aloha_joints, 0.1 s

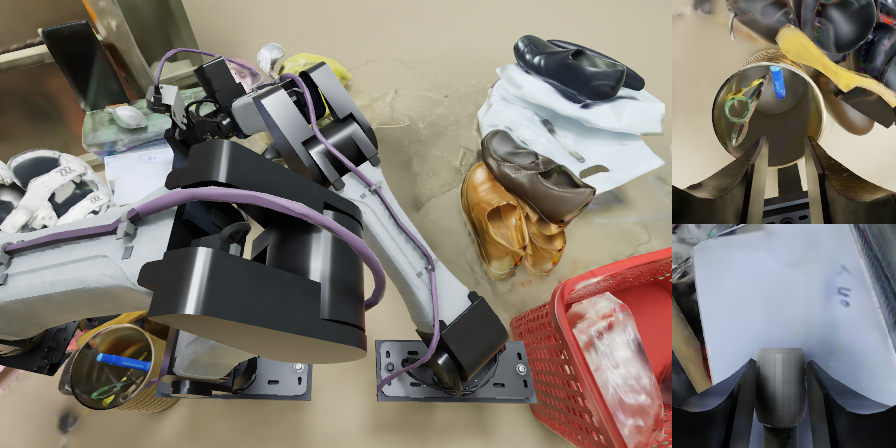R joints 39 158 118 -2 -56 -26, 386 337 147, -20 91 -37, 98 14 -16, 33. L joints 91 55 34 -40 9 9, 20 356 256, 15 48 -87, 98 -21 6, 25. Camera -85 3 743, 49 2 -87, 1 -100 -1
[1.581, 0.968, 0.592, -0.692, 0.161, 0.162, 0.29, 0.686, 2.753, 2.061, -0.032, -0.970, -0.457, 0.38]

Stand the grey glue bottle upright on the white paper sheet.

[1.581, 0.968, 0.592, -0.692, 0.161, 0.162, 0.30, 0.664, 2.590, 1.887, 0.003, -0.912, -0.217, 0.00]
